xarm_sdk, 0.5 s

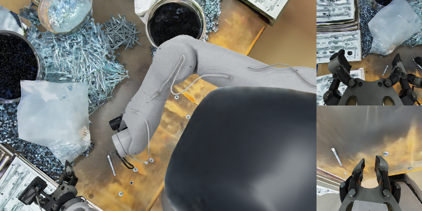R 313 33 42, 3 3 -100, -51 -86 -4, 30. L 462 255 256, 81 -9 -58, -12 -99 -1, 121. Camera 202 30 1071, 11 -18 -98, -86 -51 0
right.set_servo_cartesian([312.7, 33.0, 41.5, -177.4, -0.4, -30.8])
right.set_gripper_position(209)
left.set_servo_cartesian([462.2, 254.7, 256.0, -179.1, -54.7, -7.8])
left.set_gripper_position(850)

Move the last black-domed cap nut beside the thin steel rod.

right.set_servo_cartesian([278.8, 101.0, 40.9, -176.1, 0.0, -32.4])
